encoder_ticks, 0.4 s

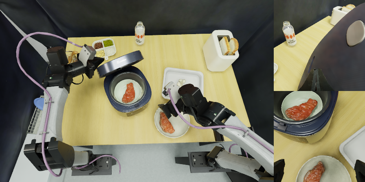R joints 42 72 66 -42 0 0, 261 -78 258, 50 46 -73, 67 -74 -1, 89. L joints 5 91 85 -29 52 28, 428 220 349, 57 -74 -35, -79 -62 1, 0. Camera 17 57 939, 40 1 -92, -2 -100 -2
2526,2867,2803,1575,2048,2052,89,2105,3078,3012,1721,2640,2363,0

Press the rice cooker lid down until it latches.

2526,2867,2803,1574,2048,2052,90,1975,2927,2914,1630,2415,2298,0
